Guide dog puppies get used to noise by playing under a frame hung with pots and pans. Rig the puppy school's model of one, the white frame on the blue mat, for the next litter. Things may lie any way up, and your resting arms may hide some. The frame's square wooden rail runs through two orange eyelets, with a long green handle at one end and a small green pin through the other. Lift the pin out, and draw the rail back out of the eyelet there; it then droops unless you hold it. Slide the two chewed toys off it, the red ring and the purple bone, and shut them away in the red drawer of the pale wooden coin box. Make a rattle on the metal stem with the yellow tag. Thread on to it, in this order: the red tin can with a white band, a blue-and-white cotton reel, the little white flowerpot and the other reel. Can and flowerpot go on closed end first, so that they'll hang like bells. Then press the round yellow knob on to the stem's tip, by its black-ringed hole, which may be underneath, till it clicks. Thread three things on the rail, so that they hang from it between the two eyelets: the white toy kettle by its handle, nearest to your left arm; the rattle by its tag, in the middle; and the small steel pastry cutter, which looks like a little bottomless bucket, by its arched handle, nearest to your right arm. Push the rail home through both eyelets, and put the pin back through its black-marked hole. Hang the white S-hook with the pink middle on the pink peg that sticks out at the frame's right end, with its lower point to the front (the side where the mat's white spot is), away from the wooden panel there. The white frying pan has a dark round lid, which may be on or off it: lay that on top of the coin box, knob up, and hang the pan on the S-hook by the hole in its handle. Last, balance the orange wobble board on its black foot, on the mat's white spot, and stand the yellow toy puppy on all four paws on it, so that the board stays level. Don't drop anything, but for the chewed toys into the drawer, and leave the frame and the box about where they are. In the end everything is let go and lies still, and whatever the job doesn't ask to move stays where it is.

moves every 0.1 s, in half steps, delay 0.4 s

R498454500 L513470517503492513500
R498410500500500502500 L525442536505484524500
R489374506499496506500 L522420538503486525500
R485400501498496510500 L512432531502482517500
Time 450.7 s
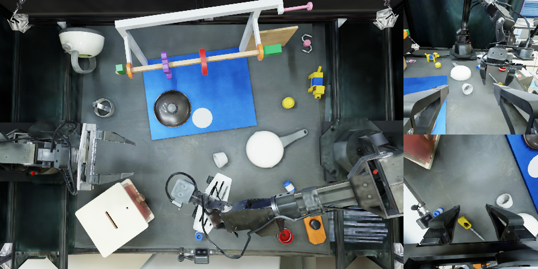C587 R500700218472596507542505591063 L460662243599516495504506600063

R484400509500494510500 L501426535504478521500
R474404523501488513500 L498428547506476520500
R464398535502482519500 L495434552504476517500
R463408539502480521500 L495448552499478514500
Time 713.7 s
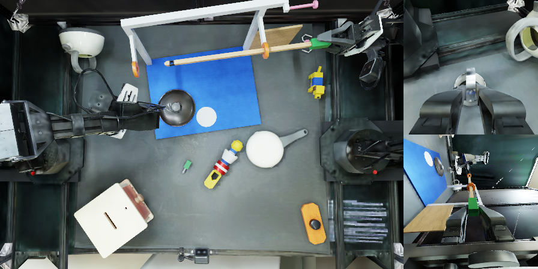C587 R565661317401499485501400501020 L423703282422558524471501404011

L496440491496498507490
L517440489495514503490
L534460487493530503490
L550480484493544503490
L560486487496546501490
L566486490496546501490
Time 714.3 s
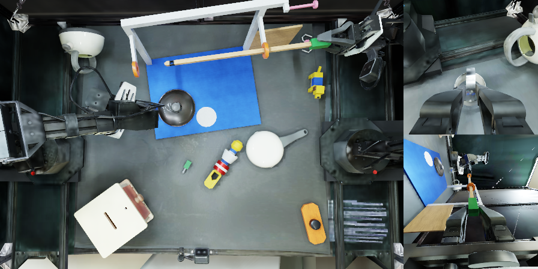C587 R565661317401499485501400501020 L423695282423558525469500405011

L569486495496546499490
L573482493496546499490
L575480494498546500490
L575478494498546500490
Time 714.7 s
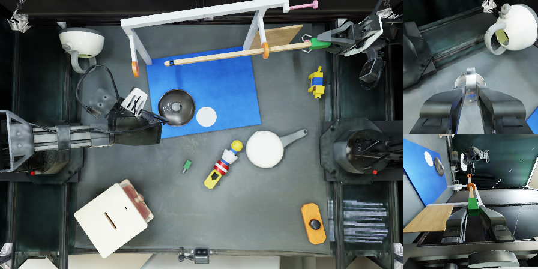C587 R565661317401499485501400501020 L434690281434561543445498417011

L575474494500546500490
L551486493500530502490
L553480493502530502490
L561472495503538503490
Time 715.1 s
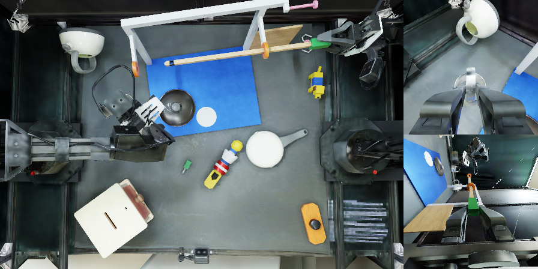C587 R565661317401499485501400501020 L447685281450564558423499436011

L570454497505544503490
L570444497507546504490
L555424510513544507490
L545408520519542508490
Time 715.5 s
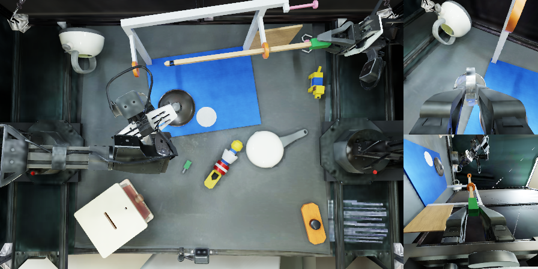C587 R565661317401499485501400501020 L458679281465564568412501453011

L525440516515526507490
L516478503507512504490
L509506498503504505490
L508512493
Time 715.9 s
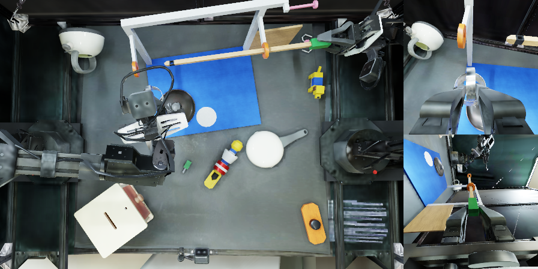C587 R565661317401499485501400501020 L468664283484559579402501479011

L508514493
L508514493
L508514493
L508514493
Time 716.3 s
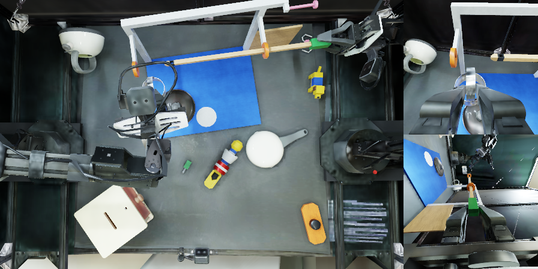C587 R565661317401499485501400501020 L469659285487557581401502483011

L506514493
L508514493
L508516493
L508514493
L508514493
L508514493
L506516493501502506490
L506514493
L506516493
L506516493
L508516493
L508516493
L508514493
L506514493
L508514493
L508516493
L506516493501502506490
L504518499501502506490
L503518505501502506490
L502518509
L499518514501502506490
L496520518501500506490
L494522519500500508490
L494524517500500508490
L495524511500500508490
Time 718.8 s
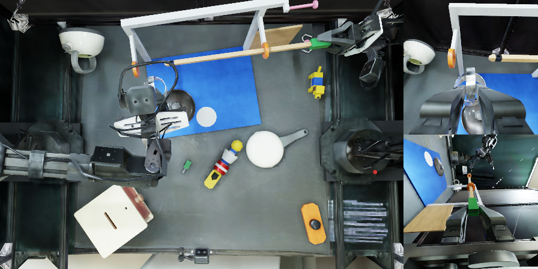C587 R565661317401499485501400501020 L469659285488557581401503484011

L495524511500502508490
L497524514500502508490
L497522516500502508490
L496522518500500508490
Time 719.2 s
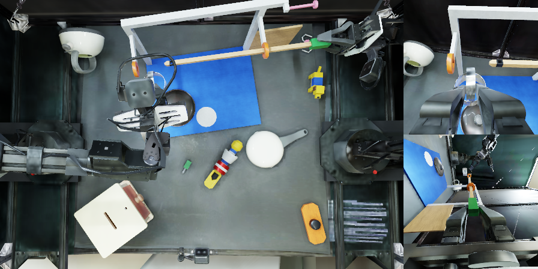C587 R565661317401499485501400501020 L469659288488557581401503483011

L496524518500500508490
L496524518500500508490
L496524518500500508490
L498522518500502508490
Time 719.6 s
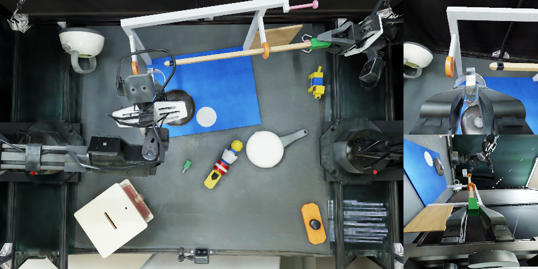C587 R565661317401499485501400501020 L468659291489557581401503484011

L498522518500502508490
L498524518500502508490
L498522518501502506490
L497524514500500508490
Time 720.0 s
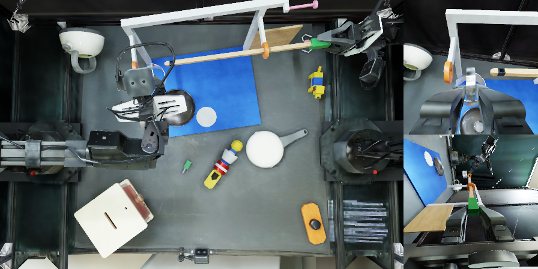C587 R565661317401499485501400501020 L468660294489558581401503484011

L504524511500500508490
L511522506500500508490
L518524504500502508490
L522524503500502508490
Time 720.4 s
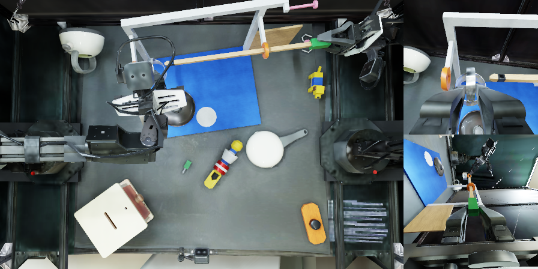C587 R565661317401499485501400501020 L468660297489557581401504484011

L524526503500500508490
L522526503501500506490
L520526502500500508490
L521524505500500508490
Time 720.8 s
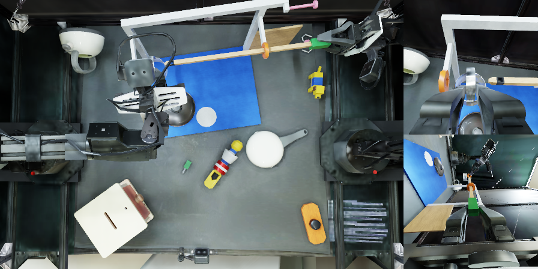C587 R565661317401499485501400501020 L469659297490557581401504485011

L524524503500500508490
L522526503500500508490
L520526502500500508490
L520524502500500508490
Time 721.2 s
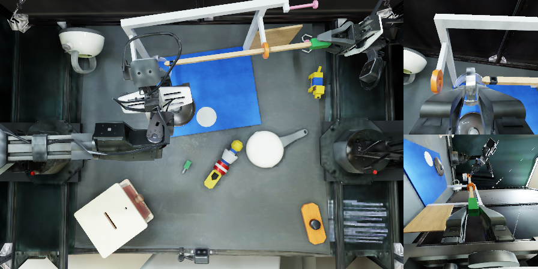C587 R565661317401499485501400501020 L472659298490557581401504485011

L521524505498500508490
L521526505498500508490
L521526505500500508490
L520528502500500508490
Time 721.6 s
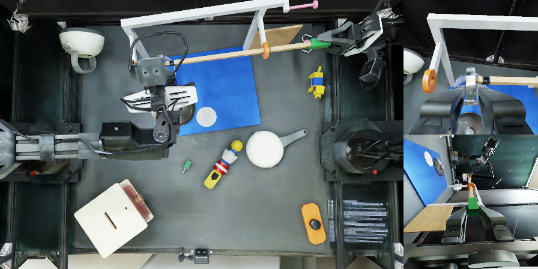C587 R565661317401499485501400501020 L475659298490557581401504485011

L520526500498500508490
L522526503500500508490
L522528501500500508490
L522526503501500506490
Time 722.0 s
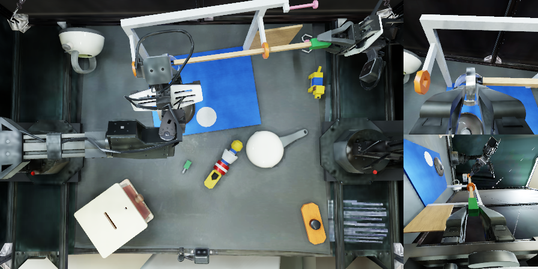C587 R565661317401499485501400501020 L478659299490557581401504484011

L522526503499500506490
L521524505500500508490
L522526503500500508490
L522526503500500508490
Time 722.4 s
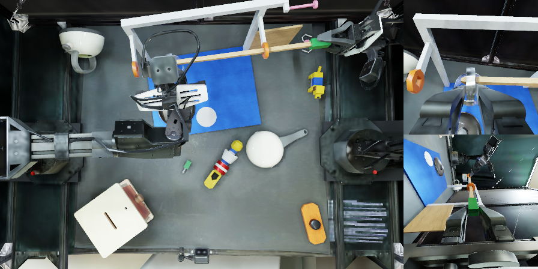C587 R565661317401499485501400501020 L480659299490557581401504484011

L522526503499500506490
L520526502499500506490
L514526503498500508490
L510528502500500508490
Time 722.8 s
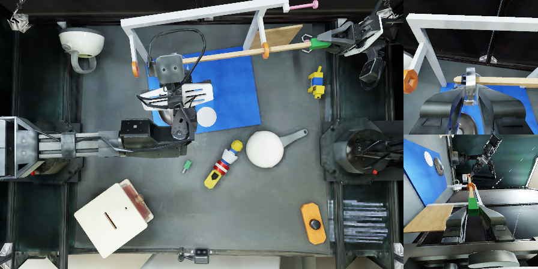C587 R565661317401499485501400501020 L483659299490557581401504484011

L508528500498500508490
L506528499500500508490
L504528499498500508490
L506530501500502508490
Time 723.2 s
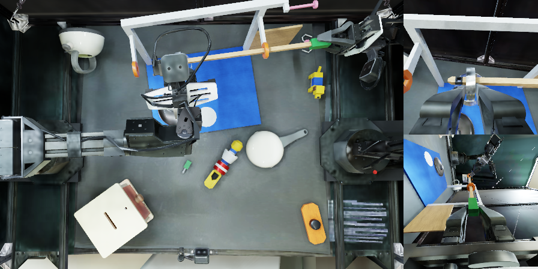C587 R565661317401499485501400501020 L485659300490557581401504484011

L506528501501500506490
L506528501500500508490
L506528499498500508490
L504528499499500506490
L506528501501500506490
L504528501500500508490
L504526499498500508490
L504528499498500508490
L504528501500500508490
L506528501501500506490
L506528501501500506490
L506528501500500508490
L506528499498500508490
L504528499499500506490
L504528499499500506490
L504528499499500506490
L504526501501500506490
L504526501501500506490
L504526499498500508490
L534528503501512506490
L564528508501522506490
L584528510501530506490
L589526513501532506490
L589528513501532504490
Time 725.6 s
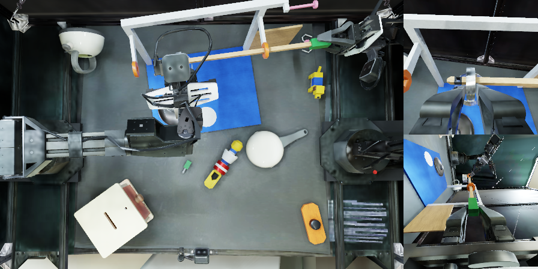C587 R565661317401499485501400501020 L486659300491557582401504486011

L589530515499530504490
L589530513499530504490
L590528511499530504490
L589528513499530504490
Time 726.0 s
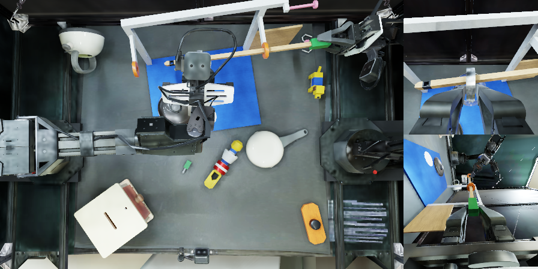C587 R565661317401499485501400501020 L500659302506557582400504505011

L590528511499532504490
L574532508500526502490
L560538507500520502490
L534546503499512504490
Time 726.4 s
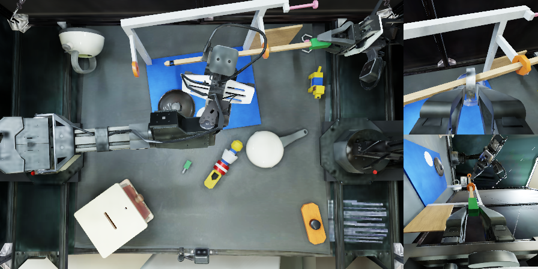C587 R565661317401499485501400501020 L515659304521557580403503524011

L516554501499504506490
L508550500498502508490
L507546497498502508490
L502542500498500508517
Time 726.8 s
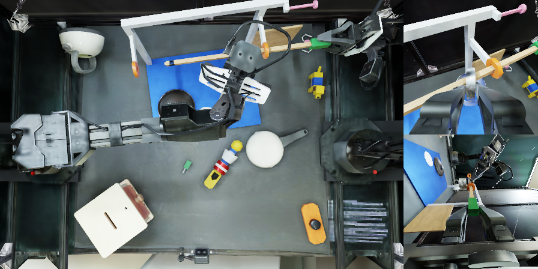C587 R565661317401499485501400501020 L525660306532556577407504536011

L504542499498500508517
L502540500498500508514
L502540502498500508500
L501538504499500506500
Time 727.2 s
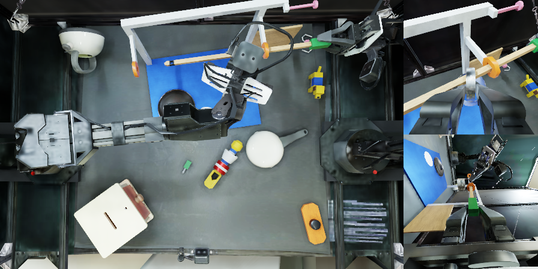C587 R565661317401499485501400501020 L525661306532556576407504536013

L501538504499500506500
L501536504499500506500
L499536504499500506500
L499536504498498508500
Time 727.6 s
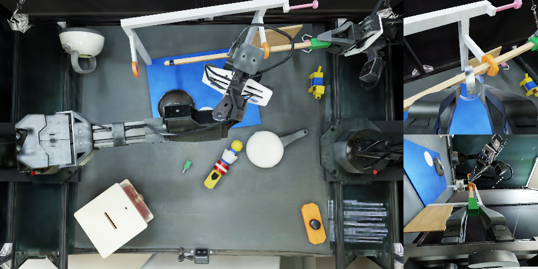C587 R565661317401499485501400501020 L526662305533556576407504537027

L490516479499500506500
L483492455
L476484433
L474484412499504504500
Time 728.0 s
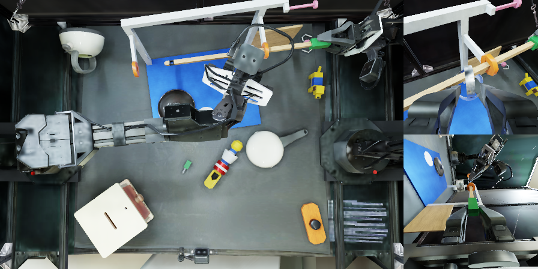C587 R565661317401499485501400501020 L526662305533556576407504537027

L483498435499506504500
L484524441501506506509
L481546438499506506509
L476554431498508508506
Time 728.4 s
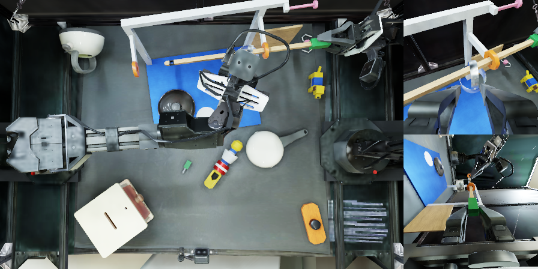C587 R565661317401499485501400501020 L521658297531557576407503536027

L481556418500510508509
L481562418500512508508
L480564422501510506500
L480564424501512504508
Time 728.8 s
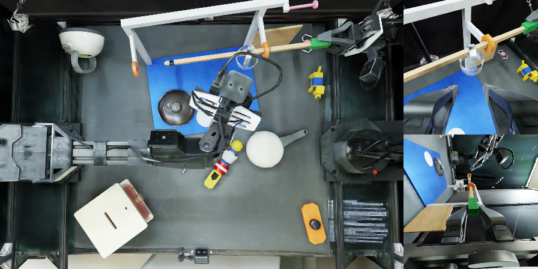C587 R565661317401499485501400501020 L518661288532558575408501538036

L481562426503512505508
L482562424503512507505
L477564425501512504500
L478562422501512504500
